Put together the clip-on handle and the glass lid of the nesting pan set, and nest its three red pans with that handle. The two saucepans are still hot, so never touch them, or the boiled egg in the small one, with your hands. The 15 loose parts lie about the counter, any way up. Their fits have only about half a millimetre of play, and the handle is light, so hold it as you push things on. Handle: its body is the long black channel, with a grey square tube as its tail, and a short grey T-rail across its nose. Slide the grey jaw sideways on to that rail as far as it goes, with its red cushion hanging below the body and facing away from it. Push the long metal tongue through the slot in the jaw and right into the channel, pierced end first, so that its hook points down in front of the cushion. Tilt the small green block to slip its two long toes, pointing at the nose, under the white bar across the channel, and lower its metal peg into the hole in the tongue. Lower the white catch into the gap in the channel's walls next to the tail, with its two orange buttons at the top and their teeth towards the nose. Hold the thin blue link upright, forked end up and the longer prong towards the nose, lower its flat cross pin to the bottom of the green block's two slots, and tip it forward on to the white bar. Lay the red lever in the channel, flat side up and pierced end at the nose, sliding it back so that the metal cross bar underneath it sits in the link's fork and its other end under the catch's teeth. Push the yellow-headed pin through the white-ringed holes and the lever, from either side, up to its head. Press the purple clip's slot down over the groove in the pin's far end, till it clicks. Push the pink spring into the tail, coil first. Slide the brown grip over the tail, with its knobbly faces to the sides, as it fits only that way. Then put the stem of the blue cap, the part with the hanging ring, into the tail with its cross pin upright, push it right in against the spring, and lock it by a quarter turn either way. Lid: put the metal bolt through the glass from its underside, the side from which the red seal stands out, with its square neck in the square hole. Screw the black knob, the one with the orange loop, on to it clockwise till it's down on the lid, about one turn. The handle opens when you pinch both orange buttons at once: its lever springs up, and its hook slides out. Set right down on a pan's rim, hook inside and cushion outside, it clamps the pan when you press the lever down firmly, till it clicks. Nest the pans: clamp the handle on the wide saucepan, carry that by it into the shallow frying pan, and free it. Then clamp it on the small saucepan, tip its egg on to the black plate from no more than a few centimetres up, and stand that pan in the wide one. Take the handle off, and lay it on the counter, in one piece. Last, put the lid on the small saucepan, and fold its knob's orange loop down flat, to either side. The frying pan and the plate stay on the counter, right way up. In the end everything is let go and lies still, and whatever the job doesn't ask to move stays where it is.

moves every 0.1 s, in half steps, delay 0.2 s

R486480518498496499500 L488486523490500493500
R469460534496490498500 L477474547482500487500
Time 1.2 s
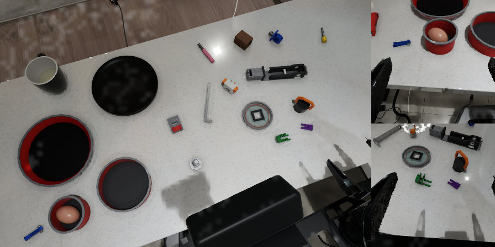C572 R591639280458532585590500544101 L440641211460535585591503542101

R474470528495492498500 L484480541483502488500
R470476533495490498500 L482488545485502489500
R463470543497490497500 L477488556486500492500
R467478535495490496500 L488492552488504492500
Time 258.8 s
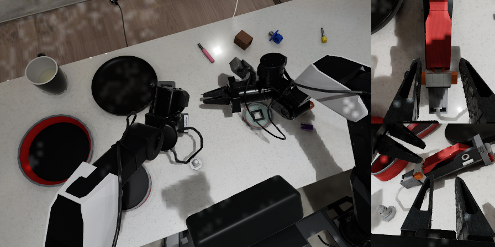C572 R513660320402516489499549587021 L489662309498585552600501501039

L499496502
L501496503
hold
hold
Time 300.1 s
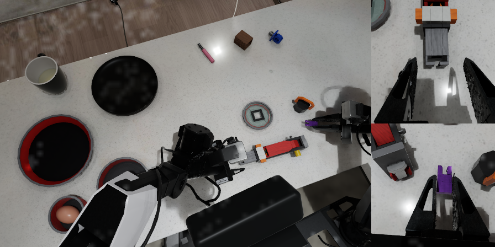C572 R591671307419557515519500598016 L540671280579558520525500403048

L516512507502498501500
L519512506
L512512503
L511510505
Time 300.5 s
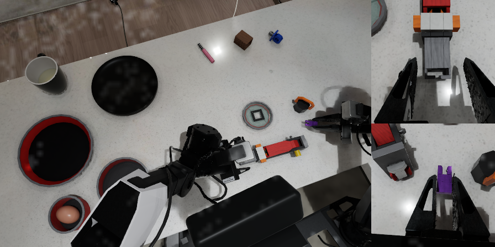C572 R591671307419557515519500598016 L543673281579558521525501403048

L510510507
L513512506
L510512502
L507510503
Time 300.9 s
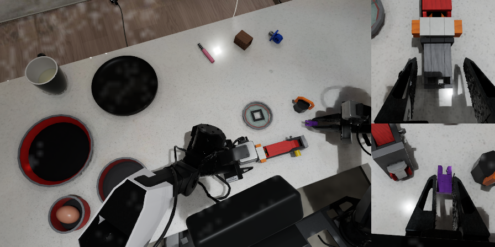C572 R591671307419557515519500598016 L546674282579558521525501403048

L503506503
L501502503
L501502503500498500460
L499502502500498500460
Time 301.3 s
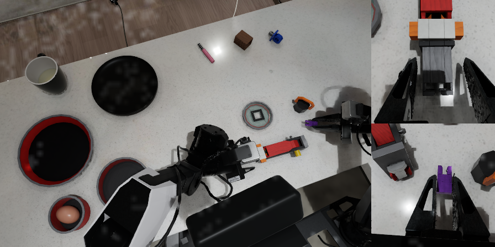C572 R591671307419557515519500598016 L547675282579558521525501403041

L499502502499498502466
L500502500499500502473
L498502499499500502473
L498504499500500500473
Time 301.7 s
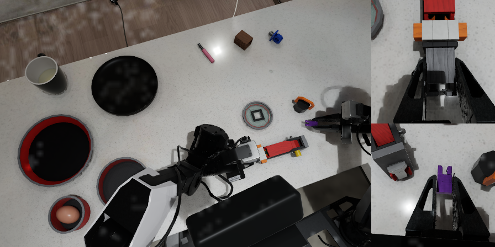C572 R591671307419557515519500598016 L547675282579558522526501403028

hold
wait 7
R495490498484500497490
R489482495468502494490
R486478496464502493490
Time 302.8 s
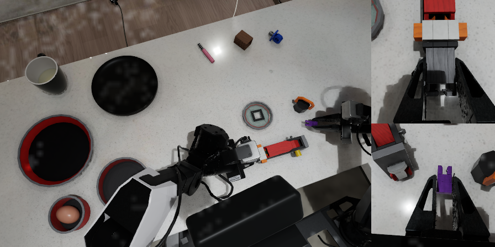C572 R591671306420558513519504598016 L547675283579557522526501403028

R485476495465500491490
R485478495466500489490
R485478495466500487490
R485480495466500487490
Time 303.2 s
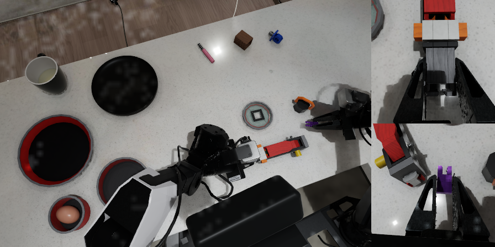C572 R589667305424565499523529593016 L547675283579557522526501403028

R485482495467502485490
R485484493468502483490
R484484493469502482490
R483484494471502481490
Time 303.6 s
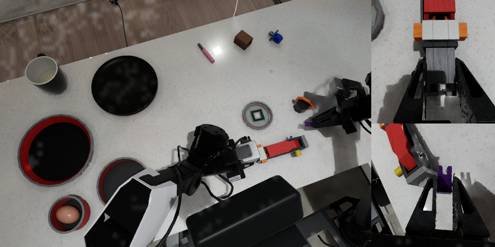C572 R587663303432571482531550581016 L547675283579557522526501403028

R483484494471502481490
R485486493472502479490
R485488493473504477490
R484490493474504475490
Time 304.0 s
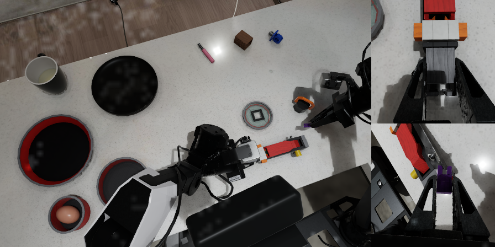C572 R585661302441575470540560569016 L547675283579557522526501403028

R484492493475504473490
R484492493477504472490
R484492493480504471490
R484492493481504469490
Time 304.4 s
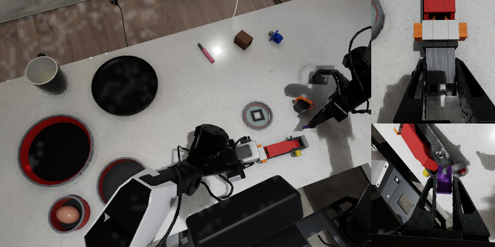C572 R583659301454579459556562556016 L547675283579557522526501403028

R484492493482504468490
R484492493484504467490
R482494492486504467490
R482494492491506467490
